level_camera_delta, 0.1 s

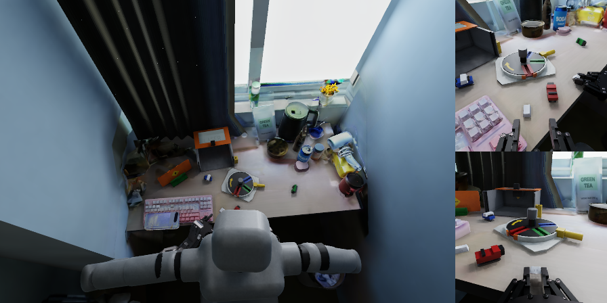R 108 1320 385, -36 7 93, 93 0 36, 16. L -95 1267 341, 60 31 73, 77 0 -64, 42. Camera 1335, -2 87 50, 100 2 0

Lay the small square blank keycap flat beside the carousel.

R500502500500500500495 L500500500500500500501
